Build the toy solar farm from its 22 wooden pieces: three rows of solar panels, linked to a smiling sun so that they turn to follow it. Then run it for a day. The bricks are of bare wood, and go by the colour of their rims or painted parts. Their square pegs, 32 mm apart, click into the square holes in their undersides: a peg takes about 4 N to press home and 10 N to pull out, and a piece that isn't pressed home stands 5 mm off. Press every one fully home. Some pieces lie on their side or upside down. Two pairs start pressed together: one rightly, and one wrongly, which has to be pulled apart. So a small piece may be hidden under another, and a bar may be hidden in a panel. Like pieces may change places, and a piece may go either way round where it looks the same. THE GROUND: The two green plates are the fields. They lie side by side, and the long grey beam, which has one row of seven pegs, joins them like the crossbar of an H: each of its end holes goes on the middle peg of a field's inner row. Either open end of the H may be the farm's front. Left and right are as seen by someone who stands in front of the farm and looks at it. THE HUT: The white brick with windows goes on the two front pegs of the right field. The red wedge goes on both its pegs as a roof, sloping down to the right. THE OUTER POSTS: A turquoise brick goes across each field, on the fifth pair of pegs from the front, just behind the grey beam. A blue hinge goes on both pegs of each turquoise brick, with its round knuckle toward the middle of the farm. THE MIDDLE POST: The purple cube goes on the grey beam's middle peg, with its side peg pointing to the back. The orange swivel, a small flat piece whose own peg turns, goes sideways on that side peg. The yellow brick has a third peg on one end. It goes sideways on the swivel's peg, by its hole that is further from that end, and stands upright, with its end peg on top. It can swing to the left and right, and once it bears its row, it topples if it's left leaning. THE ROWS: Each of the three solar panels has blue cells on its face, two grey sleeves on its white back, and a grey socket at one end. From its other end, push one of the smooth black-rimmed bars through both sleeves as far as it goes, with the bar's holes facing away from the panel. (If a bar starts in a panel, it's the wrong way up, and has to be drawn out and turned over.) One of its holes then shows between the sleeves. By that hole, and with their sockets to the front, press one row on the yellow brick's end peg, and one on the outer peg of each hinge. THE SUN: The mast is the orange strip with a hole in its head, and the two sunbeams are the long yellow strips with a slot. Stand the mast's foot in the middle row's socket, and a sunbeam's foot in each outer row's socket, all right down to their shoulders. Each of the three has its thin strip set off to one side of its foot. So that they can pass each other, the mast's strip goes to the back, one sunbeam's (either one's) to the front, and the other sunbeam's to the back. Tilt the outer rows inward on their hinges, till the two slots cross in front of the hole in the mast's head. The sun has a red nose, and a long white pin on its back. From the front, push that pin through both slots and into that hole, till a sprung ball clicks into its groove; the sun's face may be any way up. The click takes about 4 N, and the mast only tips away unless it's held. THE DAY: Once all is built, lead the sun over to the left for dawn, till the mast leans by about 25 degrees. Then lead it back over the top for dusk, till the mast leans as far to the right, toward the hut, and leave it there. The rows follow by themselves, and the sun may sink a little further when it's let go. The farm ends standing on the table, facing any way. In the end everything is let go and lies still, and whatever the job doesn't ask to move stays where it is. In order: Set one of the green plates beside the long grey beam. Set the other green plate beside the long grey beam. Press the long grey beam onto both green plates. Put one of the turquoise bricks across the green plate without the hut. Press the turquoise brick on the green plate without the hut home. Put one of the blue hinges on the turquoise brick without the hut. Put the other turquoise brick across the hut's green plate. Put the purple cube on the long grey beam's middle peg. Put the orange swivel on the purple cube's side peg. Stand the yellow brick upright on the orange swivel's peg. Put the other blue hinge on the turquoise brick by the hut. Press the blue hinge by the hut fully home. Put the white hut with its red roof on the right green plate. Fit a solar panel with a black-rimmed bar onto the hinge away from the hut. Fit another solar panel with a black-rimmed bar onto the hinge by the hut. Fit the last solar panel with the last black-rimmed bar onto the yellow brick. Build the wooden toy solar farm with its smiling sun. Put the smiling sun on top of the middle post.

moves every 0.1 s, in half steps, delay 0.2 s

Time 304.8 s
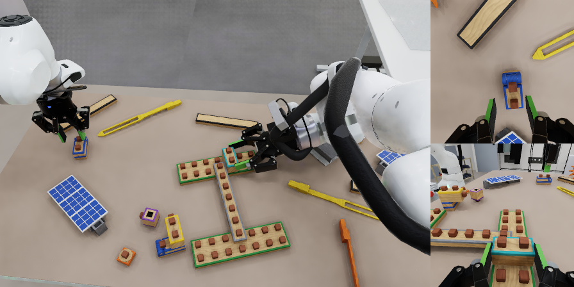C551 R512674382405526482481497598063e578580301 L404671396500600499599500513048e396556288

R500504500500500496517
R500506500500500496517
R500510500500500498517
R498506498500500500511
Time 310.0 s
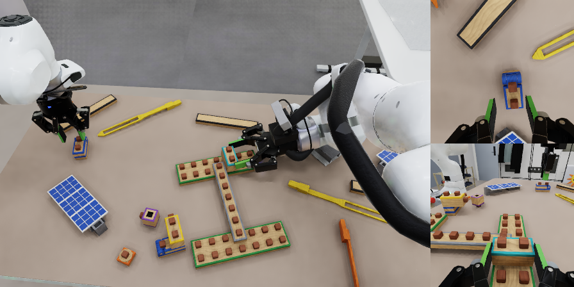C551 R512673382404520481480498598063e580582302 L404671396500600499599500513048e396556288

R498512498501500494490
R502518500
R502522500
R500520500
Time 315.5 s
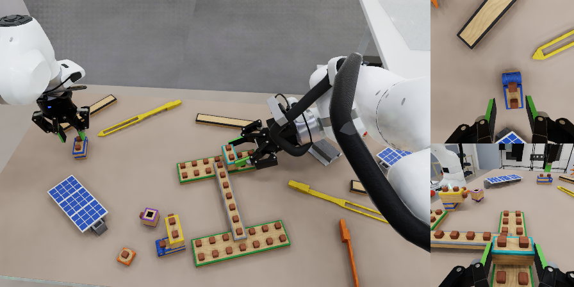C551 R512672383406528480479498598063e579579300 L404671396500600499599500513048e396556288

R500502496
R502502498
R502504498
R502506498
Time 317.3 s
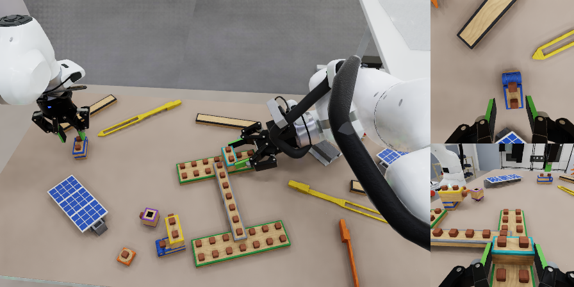C551 R512673383406527480479498598063e579580301 L404671396500600499599500513048e396556288

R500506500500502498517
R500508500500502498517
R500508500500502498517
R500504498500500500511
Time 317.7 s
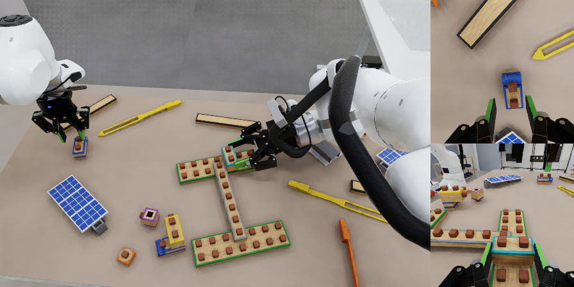C551 R512673383406527481479498598066e579580301 L404671396500600499599500513048e396556288

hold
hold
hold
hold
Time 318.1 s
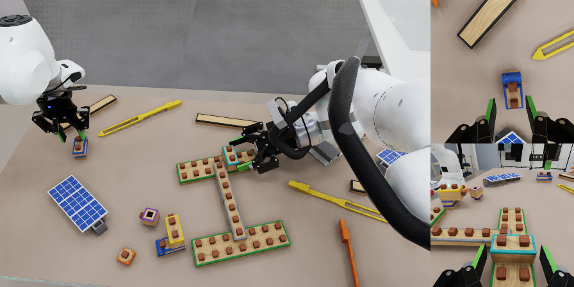C551 R512674383406528481480498598080e580581301 L404671396500600499599500513048e396556288

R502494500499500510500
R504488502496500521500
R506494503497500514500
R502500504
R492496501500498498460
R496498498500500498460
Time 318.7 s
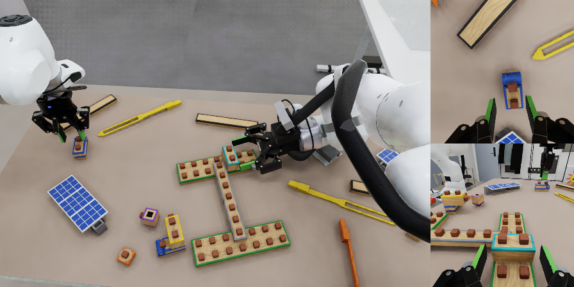C551 R513673383404518481480498598080e581583304 L404671396500600499599500513048e396556288

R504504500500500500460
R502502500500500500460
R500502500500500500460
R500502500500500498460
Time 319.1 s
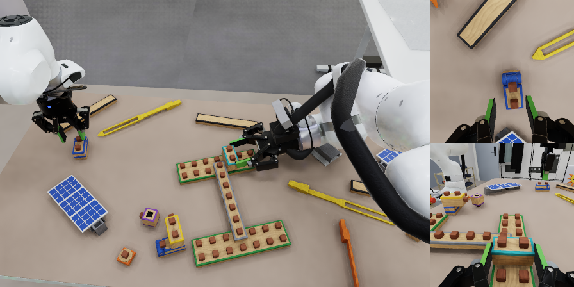C551 R512672383404519481480498598063e581583303 L404671396500600499599500513048e396556288

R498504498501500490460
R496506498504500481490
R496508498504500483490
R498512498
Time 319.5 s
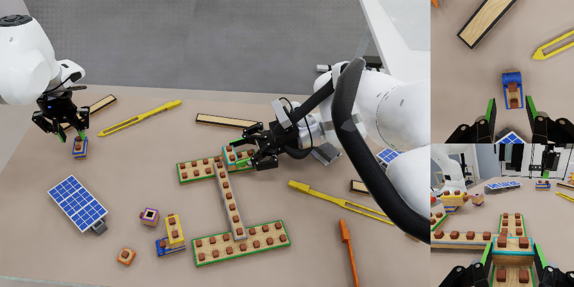C551 R512672383405523480479498598063e581582303 L404671396500600499599500513048e396556288

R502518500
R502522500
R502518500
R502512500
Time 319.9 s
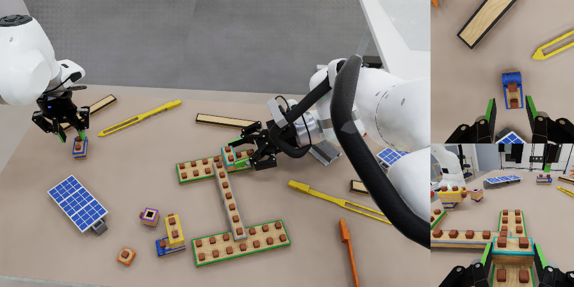C551 R512673383406527481480498598063e580580301 L404671396500600499599500513048e396556288

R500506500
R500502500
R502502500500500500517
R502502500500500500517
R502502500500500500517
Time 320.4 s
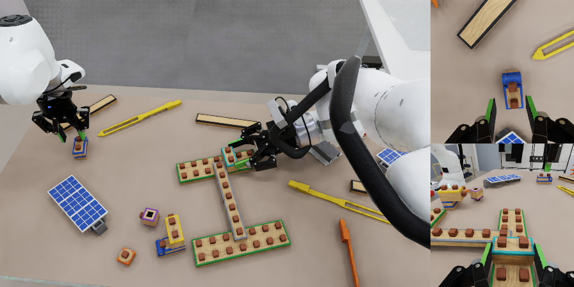C551 R512674383406527481479498598063e580581301 L404671396500600499599500513048e396556288

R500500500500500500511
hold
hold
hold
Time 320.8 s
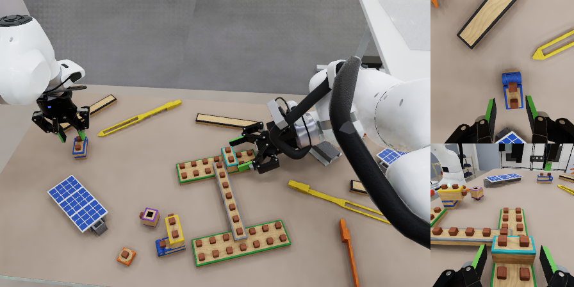C551 R512674383406527481479498598080e580581302 L404671396500600499599500513048e396556288

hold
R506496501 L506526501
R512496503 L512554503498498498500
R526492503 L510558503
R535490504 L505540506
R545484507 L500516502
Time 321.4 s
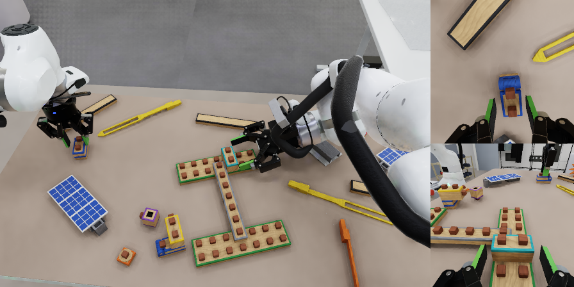C551 R513674383406527481480498598080e581580301 L405678396501600498599500514048e398557291

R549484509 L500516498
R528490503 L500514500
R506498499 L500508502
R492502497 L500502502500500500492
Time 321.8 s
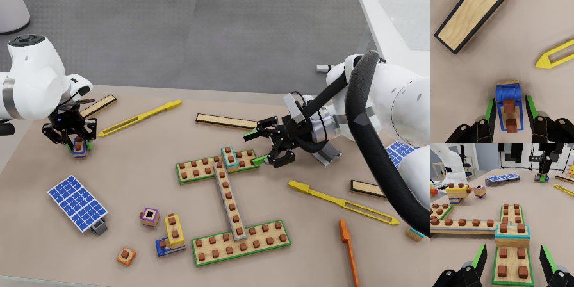C551 R523671385406527481480498598080e584580302 L405683396501600498599499514048e399558294

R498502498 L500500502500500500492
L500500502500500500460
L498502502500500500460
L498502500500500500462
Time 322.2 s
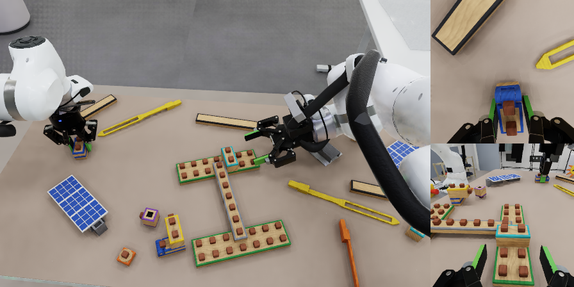C551 R522671385406527481479498598080e584580302 L405683396501600498599499514039e400559294

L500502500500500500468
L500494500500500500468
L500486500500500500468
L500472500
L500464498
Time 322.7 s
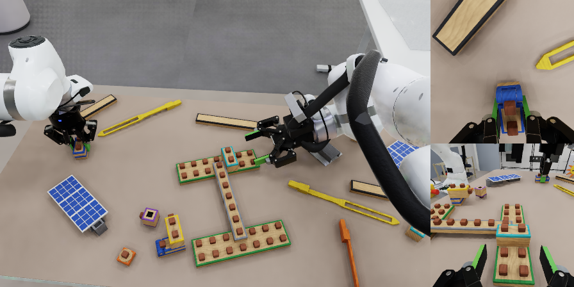C551 R522671385406527481479498598080e584580302 L405683397501600499599499514032e399559294

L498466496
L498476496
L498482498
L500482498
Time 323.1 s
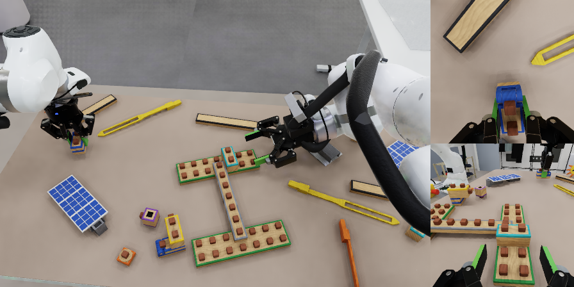C551 R523671385406527481479498598080e584580302 L405677397501600499599499514032e398557291

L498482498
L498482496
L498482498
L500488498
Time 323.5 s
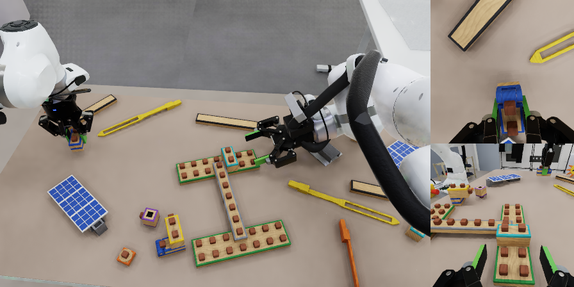C551 R523671385406527481479498598080e584580302 L405674397501600499599499514032e397557290

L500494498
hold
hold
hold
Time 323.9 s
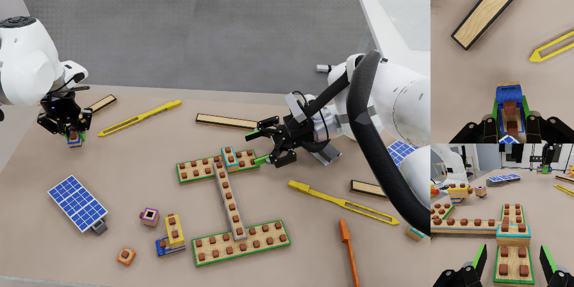C551 R523671385406527481479498598080e584579301 L405672397501600498599499514032e397556289

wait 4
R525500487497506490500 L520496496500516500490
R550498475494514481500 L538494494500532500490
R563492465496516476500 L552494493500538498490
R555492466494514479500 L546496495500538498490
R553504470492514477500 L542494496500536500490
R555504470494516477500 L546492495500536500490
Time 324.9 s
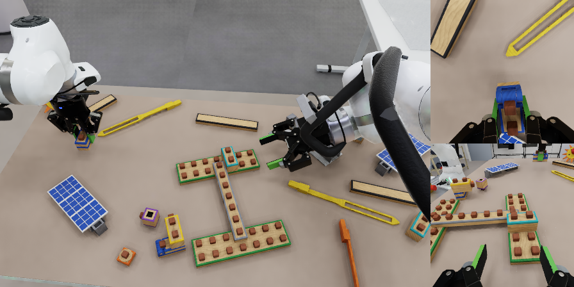C551 R533670380409539488488504599080e586571293 L413671395501600498600499491032e398556288

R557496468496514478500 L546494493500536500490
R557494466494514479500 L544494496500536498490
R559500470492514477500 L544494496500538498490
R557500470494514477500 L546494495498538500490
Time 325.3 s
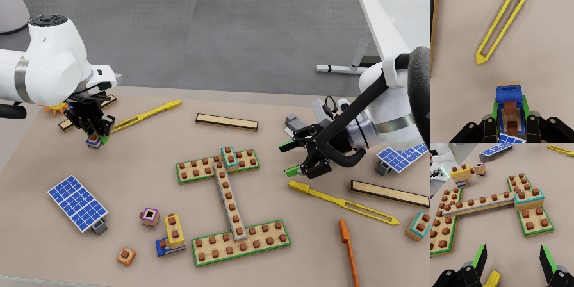C551 R545670374415553495500509600080e589562281 L423670394500600498593499463032e399556288

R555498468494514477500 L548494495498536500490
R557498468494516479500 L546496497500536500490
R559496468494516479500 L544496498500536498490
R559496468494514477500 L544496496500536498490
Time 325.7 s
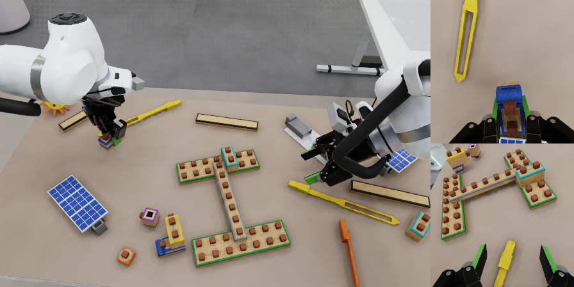C551 R558669367425566500512514598080e592556270 L433669392500600498579499439032e401556288

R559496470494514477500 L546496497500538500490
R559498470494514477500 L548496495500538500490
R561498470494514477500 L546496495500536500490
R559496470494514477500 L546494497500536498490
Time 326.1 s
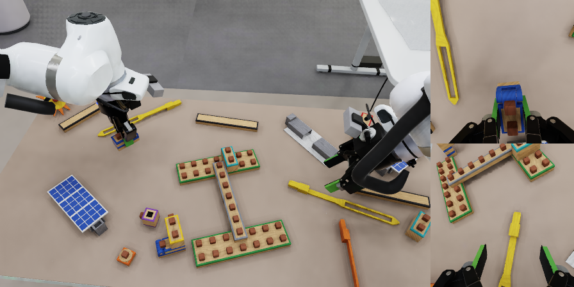C551 R570669360437577505525515596080e597553258 L442668391500600498558499419032e403557288

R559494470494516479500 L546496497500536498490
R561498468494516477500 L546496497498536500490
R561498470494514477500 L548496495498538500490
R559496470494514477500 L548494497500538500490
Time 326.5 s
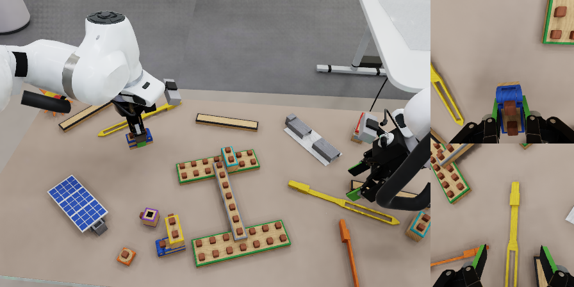C551 R583668354451587507538515591080e600551247 L452666390500600499533499406032e406557289

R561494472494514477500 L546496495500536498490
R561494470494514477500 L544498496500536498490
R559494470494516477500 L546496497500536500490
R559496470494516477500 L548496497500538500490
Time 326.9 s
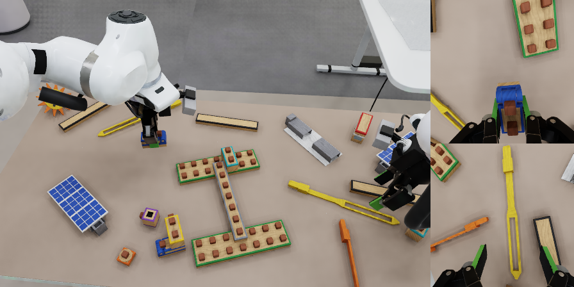C551 R596667347466594506549512586080e601551238 L462665388500600499505499400032e408558290

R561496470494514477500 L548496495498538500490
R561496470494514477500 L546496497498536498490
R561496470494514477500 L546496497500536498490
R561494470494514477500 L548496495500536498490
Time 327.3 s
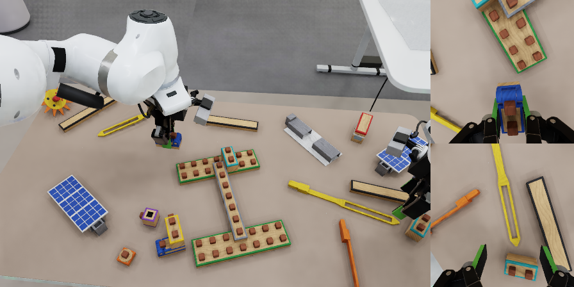C551 R609667340483598504560507580080e600551231 L471664387499600499477499403032e411560291

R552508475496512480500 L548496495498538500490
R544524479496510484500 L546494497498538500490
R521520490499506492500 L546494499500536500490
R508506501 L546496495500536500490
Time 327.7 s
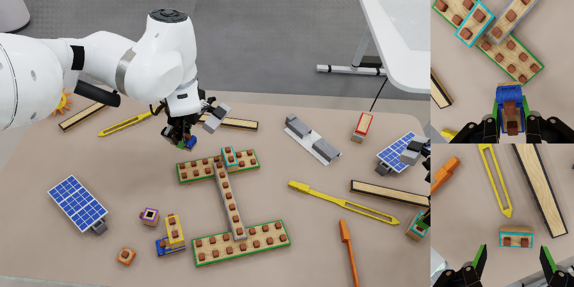C551 R620668334497600501568501574080e598552228 L481663386500600499450499413032e414562293

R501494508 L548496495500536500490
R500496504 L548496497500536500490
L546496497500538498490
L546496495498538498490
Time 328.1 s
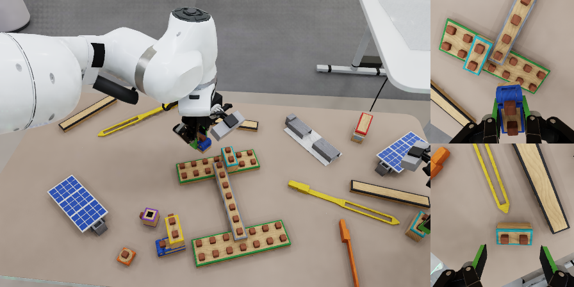C551 R622669333500600501569500573080e597552228 L491662384499600500428499430032e418564295

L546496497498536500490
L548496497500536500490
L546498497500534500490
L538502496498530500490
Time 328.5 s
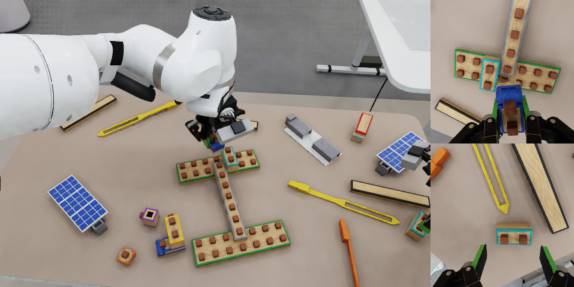C551 R622669333500600501569500572080e597552228 L501660383500600500412499453032e421567297

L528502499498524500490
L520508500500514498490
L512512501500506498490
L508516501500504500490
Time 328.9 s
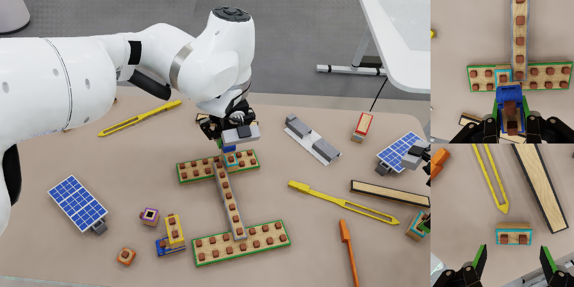C551 R622669334500600501569500572080e597552228 L508661382499600500404499472032e424570300

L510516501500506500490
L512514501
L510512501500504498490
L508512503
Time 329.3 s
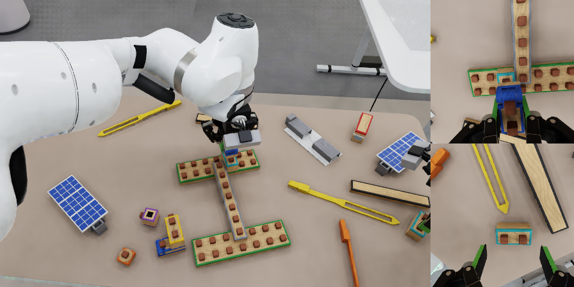C551 R622669334500600501569500572080e597552228 L509663382499600500403499476032e425571300

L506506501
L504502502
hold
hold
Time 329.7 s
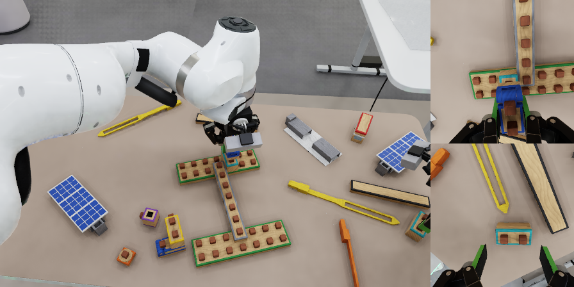C551 R622669334500600501569500572080e597552228 L510665382500600500403500477032e426571301

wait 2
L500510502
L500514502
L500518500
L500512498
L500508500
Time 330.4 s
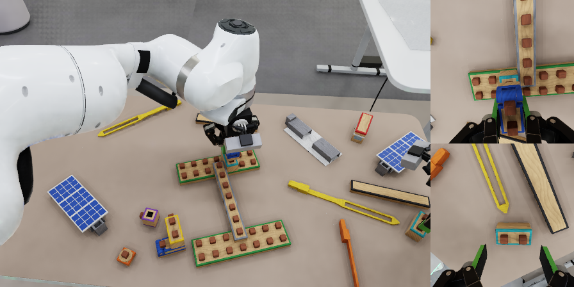C551 R622669334500600501569500572080e597552228 L511667382500600500403500477032e426572301

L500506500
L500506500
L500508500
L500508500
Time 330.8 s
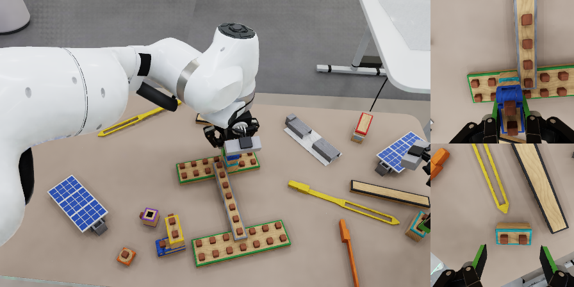C551 R622669334500600501569500572080e597552228 L510668382500600500403500477032e426572302

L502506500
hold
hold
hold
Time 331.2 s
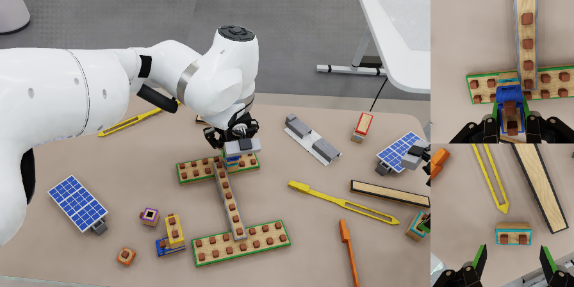C551 R622669334500600501569500572080e597552228 L510669382500600500403500477032e426572302

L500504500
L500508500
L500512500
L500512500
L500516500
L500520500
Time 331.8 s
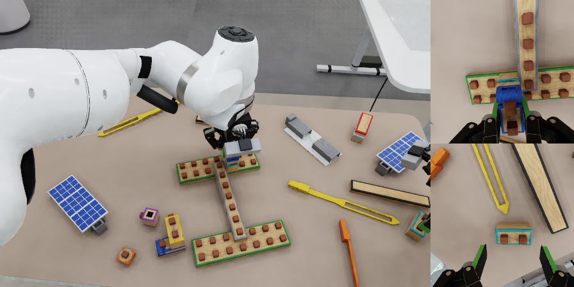C551 R622669334500600501569500572080e597552228 L510670382500600500403500477032e426572302

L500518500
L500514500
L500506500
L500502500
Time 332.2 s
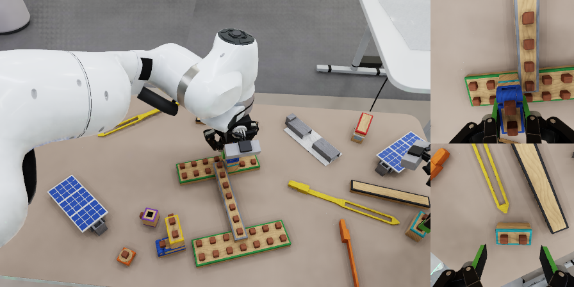C551 R622669334500600501569500572080e597552228 L511671382500600500403500477032e427573302

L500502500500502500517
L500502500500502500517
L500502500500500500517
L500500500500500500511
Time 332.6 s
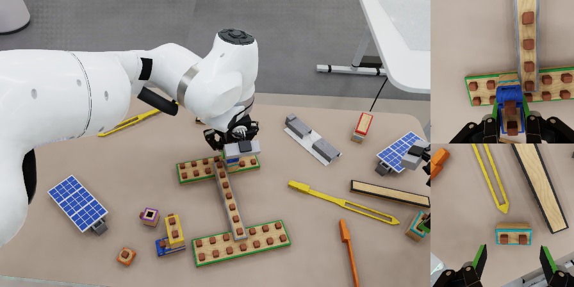C551 R622669334500600501569500572080e597552228 L511671382500600500403500478035e427573302

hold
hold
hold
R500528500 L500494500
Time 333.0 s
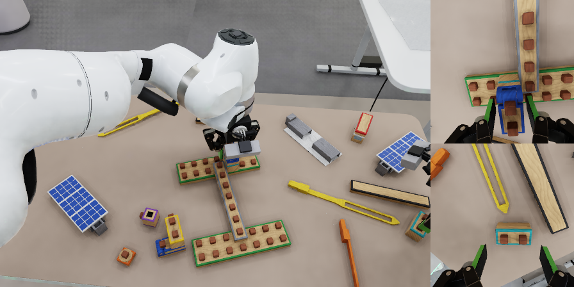C551 R622669334500600501569500572080e597551229 L511671382500600500403500478049e427573302

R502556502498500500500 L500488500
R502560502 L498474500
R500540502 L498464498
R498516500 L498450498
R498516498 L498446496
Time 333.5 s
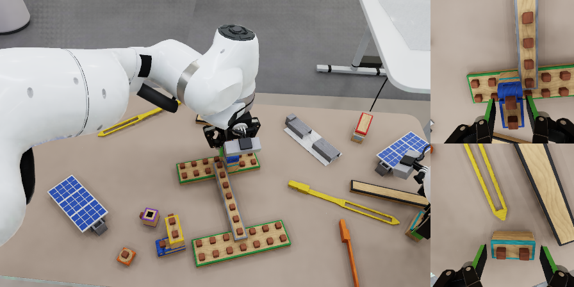C551 R623679334500600499569500572080e598551236 L511668382500600500403500478049e426572302

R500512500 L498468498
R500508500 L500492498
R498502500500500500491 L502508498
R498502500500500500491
